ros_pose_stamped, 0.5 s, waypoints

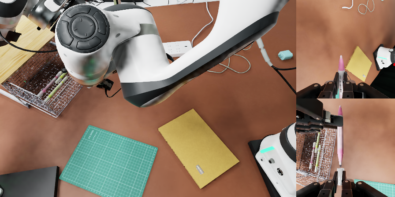R 244 87 248, 43 24 -87, -37 -83 -41, 12. L 354 49 247, -28 -64 -71, -30 -64 70, 12. Camera -133 -55 716, 53 -5 -85, -13 -99 -3
right_pose: {position: {x: 0.2443, y: 0.0875, z: 0.2480}, orientation: {x: -0.938, y: 0.234, z: -0.189, w: 0.173}}
right_gripper: {position: 0.0122}
left_pose: {position: {x: 0.3536, y: 0.0492, z: 0.2469}, orientation: {x: 0.903, y: -0.198, z: -0.073, w: 0.373}}
left_gripper: {position: 0.0118}

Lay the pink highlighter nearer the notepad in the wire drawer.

right_pose: {position: {x: 0.2753, y: 0.0732, z: 0.2462}, orientation: {x: -0.937, y: 0.239, z: -0.191, w: 0.166}}
right_gripper: {position: 0.0000}
left_pose: {position: {x: 0.3470, y: 0.0493, z: 0.2468}, orientation: {x: 0.902, y: -0.201, z: -0.080, w: 0.374}}
left_gripper: {position: 0.0000}
